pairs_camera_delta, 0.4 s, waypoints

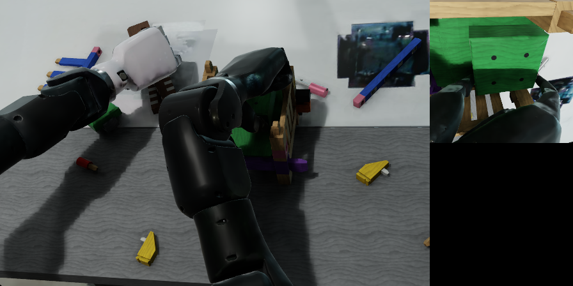R 71 -59 865, 46 39 79, 9 -91 40, 73, tips 2 72 175, 4 166 184, -7 91 119, -28 92 121, -46 95 119. L -104 -136 1015, -7 -8 99, 93 -36 4, 47, tips 14 97 165, 16 166 170, 22 103 108, 41 105 108, 58 110 105. Camera 720, -19 -61 -77

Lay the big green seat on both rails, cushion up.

R: position x=+3 y=-2 z=-3 rotation rx=-0.8 ry=-0.4 rz=+0.5 grip=-44 thumb thumb_x=+0 thumb_y=+0 thumb_z=+0 index index_x=+0 index_y=+0 index_z=+0 | L: position x=+0 y=+0 z=+0 grip=+5 thumb thumb_x=+0 thumb_y=+1 thumb_z=+0 index index_x=+0 index_y=+0 index_z=+0
